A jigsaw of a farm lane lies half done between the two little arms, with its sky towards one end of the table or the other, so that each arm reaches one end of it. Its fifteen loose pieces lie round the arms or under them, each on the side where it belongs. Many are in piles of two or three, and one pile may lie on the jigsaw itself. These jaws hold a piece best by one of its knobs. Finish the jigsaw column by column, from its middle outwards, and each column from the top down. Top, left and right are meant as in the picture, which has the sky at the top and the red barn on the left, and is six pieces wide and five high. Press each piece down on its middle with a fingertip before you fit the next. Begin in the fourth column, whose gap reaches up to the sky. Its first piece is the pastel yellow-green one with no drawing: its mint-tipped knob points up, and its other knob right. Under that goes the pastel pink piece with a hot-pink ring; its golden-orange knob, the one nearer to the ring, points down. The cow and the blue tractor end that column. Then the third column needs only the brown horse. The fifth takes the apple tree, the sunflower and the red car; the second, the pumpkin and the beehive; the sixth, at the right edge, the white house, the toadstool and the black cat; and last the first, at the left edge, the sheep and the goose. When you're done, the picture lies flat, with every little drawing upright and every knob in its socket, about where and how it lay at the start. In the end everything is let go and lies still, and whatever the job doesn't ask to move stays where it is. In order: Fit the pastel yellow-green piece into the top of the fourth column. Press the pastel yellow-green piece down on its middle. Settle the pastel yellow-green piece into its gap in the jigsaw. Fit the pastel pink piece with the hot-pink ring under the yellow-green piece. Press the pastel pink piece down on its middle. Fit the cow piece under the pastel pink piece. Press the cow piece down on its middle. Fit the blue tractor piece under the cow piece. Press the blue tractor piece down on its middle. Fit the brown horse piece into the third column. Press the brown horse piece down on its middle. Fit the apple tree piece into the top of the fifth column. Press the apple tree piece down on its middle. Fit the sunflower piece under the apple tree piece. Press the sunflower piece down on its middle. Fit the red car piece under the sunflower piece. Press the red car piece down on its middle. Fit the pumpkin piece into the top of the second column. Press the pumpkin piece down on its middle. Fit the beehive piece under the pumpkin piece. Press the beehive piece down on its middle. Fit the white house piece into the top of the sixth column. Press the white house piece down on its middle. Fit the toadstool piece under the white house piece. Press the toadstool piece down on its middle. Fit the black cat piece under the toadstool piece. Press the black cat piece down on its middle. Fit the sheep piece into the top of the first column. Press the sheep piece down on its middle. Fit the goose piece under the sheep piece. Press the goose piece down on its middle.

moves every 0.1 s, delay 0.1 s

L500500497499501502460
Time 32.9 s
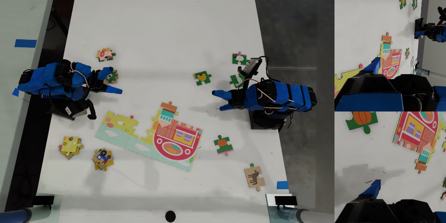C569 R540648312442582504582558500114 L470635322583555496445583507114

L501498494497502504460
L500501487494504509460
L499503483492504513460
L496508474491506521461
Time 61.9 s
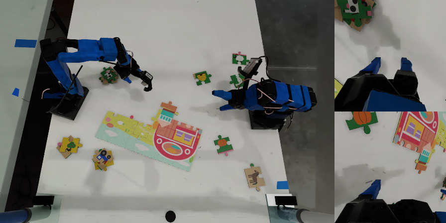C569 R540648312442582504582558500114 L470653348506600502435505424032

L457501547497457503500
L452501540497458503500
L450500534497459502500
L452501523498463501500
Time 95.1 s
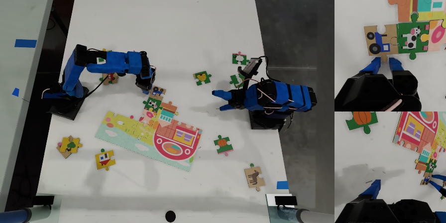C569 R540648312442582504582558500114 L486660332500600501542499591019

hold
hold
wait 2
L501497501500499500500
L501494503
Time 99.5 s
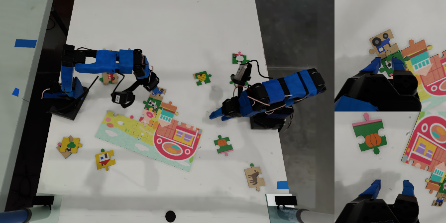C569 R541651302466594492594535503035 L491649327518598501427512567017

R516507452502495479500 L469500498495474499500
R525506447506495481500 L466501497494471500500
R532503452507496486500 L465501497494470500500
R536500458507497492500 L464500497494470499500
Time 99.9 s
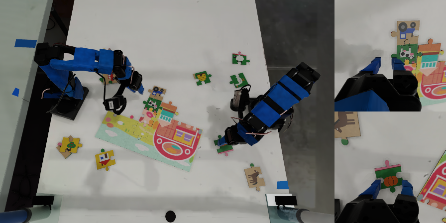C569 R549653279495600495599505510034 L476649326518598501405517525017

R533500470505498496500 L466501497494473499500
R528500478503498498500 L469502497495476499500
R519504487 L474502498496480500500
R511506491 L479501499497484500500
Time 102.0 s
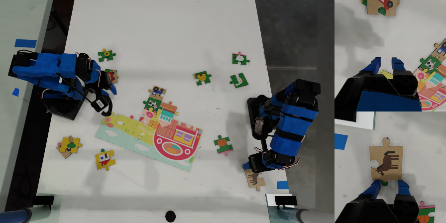C569 R564660268499600497599501515023 L458649325520598500406519472017

R501502503501500500489
R501503504502500500490
R501503504502500499491
R501502504502500499493
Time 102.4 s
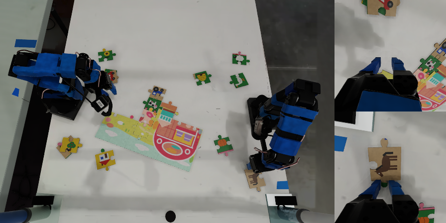C569 R564660268499600497599502515010 L458649325519598500406519472017

R501502504502500499494
R501502504502499499495
R501502504502500499495
R501502503502500500505
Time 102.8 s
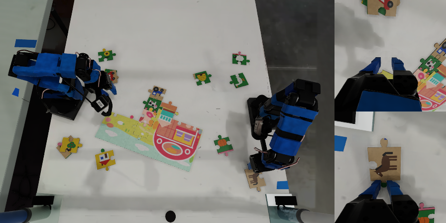C569 R564660268499600497599502515010 L458649325519598500406519472017

R501502503
R501502503
R501501502
R501501502
R501501502
hold
R498492500501501500509
R496484498501503500500
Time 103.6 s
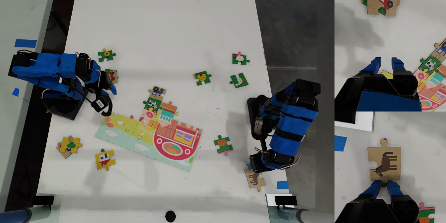C569 R564660269499600499599501515010 L458649325519598500406519472017

R482479496499514500500
R469476491495523502500
R453483498495535502500
R442490506495544503500
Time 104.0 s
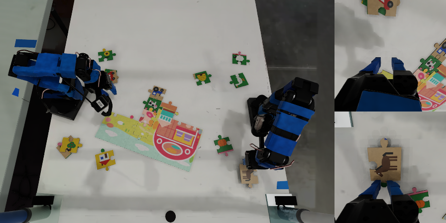C569 R554655271501600503599499484010 L458649325519598500406519472017

R439494517496547503500
R440493523496546503500
R445493531497544503500
R448493537497543504500
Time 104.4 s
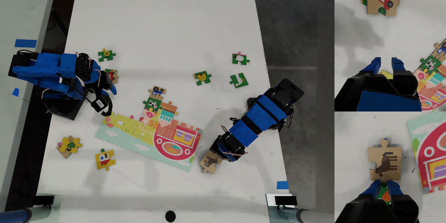C569 R532655283503600502567500426010 L458649325519598500406519472017

R453493544498542504500
R457492548498541505500
R465492552499539505500
R470492554499538505500
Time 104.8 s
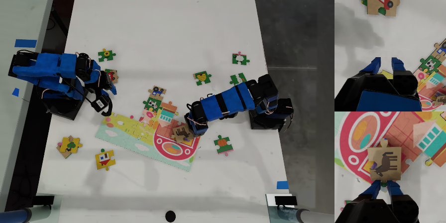C569 R518655304504600501514500401010 L458649325519598500406519472017

R477492550500533505500
R482492546500528505500
R490498535500520505500
R495504527501514505500
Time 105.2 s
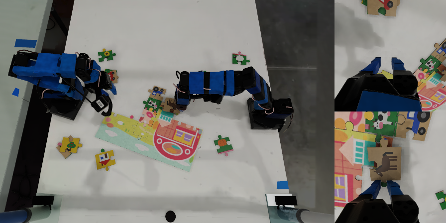C569 R515656322505600499473501404010 L458649325519598500406519472017

R497504516501508505500
R497502509501505505500
R495498504501502505500
R494495504501501505500
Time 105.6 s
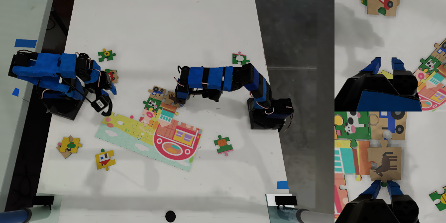C569 R516660325506600499467501405010 L458649325519598500406519472017

R493493505501501505500
R493493504501501505500
R493493504501501505500
R493493504501501505500
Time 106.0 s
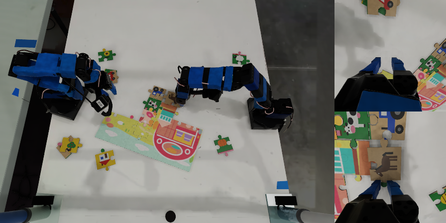C569 R516660325505600499467501406010 L458649325519598500406519472017

R495495503501500504500
R496497502
R497498501
R498498500
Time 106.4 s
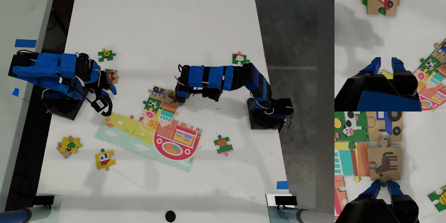C569 R515659326504600499466501406010 L458649325519598500406519472017

R498499500
hold
hold
hold
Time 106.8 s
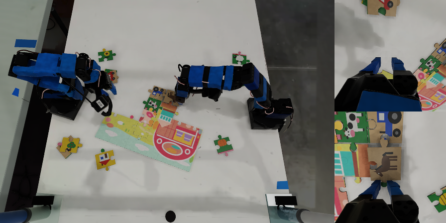C569 R515659326503600499466500406010 L458649325519598500406519472017

hold
R500500501
R499500502500499500500
R499503501
R499505500
R499505500
R500503500
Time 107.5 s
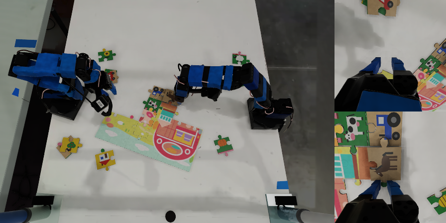C569 R514659326501600500466500406010 L458649325519598500406519472017

hold
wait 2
R502500501
R503501501
R502501501
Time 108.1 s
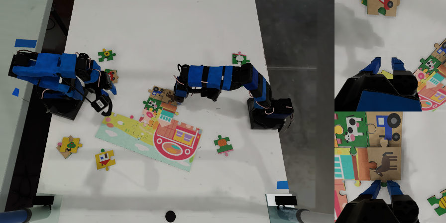C569 R514660327502600500466500406010 L458649325519598500406519472017

hold
hold
hold
R500499500500499500514
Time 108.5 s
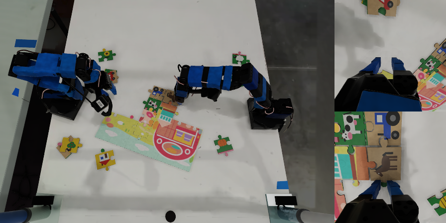C569 R514660327502600500466500406010 L458649325519598500406519472017

R500500500500500500507
hold
hold
hold
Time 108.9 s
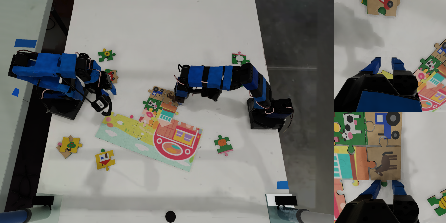C569 R514660327502600500466500406018 L458649325519598500406519472017

hold
R499498497500499500500
R499496494500498500500
R497491499500494501500
R495488505501490503500
R487492509503479507500
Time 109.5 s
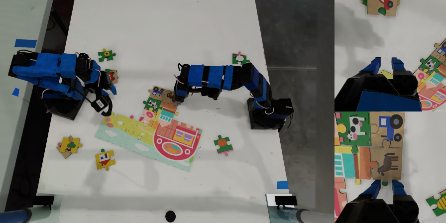C569 R513658327499600500474500403018 L458649325519598500406519472017

R482499511505470509500
R481500510506471510500
R484501509506475508500
R490503507505482506500
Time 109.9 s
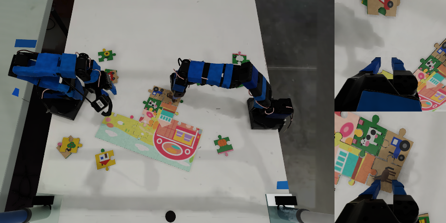C569 R505656331485599504515507401018 L458649325519598500406519472017

R495508504504488504500
R502511501501495500500
R506510499
R506507499
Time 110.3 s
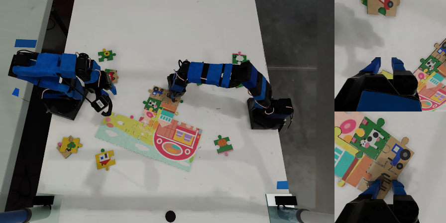C569 R505659332480598506524511404018 L458649325519598500406519472017

R506507498
R503504499
R503504499
R497492500
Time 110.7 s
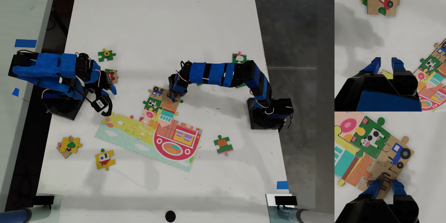C569 R505659332479597506524511404018 L458649325519598500406519472017

R492481501
R493484501
R497495500
R502501499
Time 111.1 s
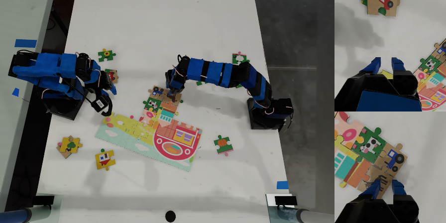C569 R502655333479597506524511404018 L458649325519598500406519472017

R502501499
hold
R502501499
hold
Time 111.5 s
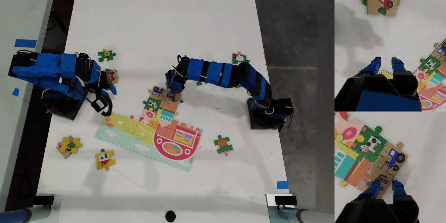C569 R503655333479598506524511404018 L458649325519598500406519472017

hold
R500492499500499500500 L503500495500506500516
R500484499 L505500491501511501516
R503484498501494501500 L505502481501521502511
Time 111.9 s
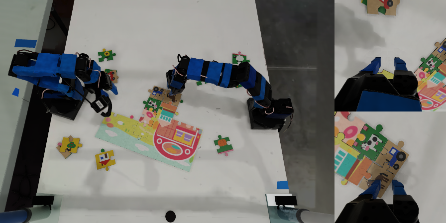C569 R503653333481598505524510403018 L458649324517599499404516477031

R507488498502491500500 L505502474502529502500
R515494496503487499500 L500505465502538503500
R517496496504483500500 L497506459503544503500
R525499494505479499500 L490507456503548503500
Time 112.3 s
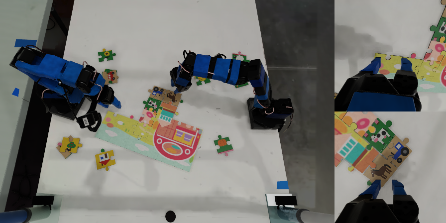C569 R509649331482598506542513410018 L457651310511599495405512529032

R529500493506475499500 L486506455503549503500
R536503491507471498500 L478504458504550503500
R539503490507468498500 L473502460504549502500
R542503489508466497500 L470501466504545502500
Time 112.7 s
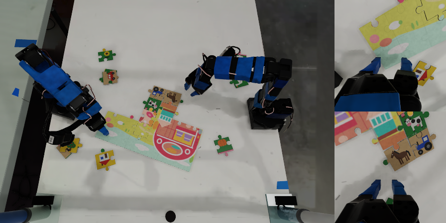C569 R522648327481598506576518437018 L449653293503600496448505585032

R543503488508464498500 L470500470504542502500
R538503489507469498500 L472501478503534502500
R533503491506475498500 L475502483502528501500
R525502494504481499500 L482507492502519501500
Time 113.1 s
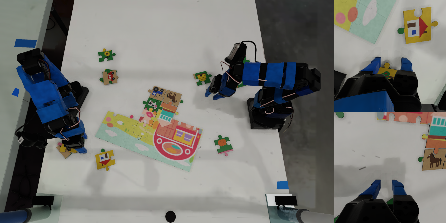C569 R537648322479597507595522480018 L438653283500600499496501600032

R520502495503486498500 L488511498501511500500
R512501496502491499500 L493511501501506500500
R508501498501494499500 L495511503501504500500
R505501499501497499500 L498506501
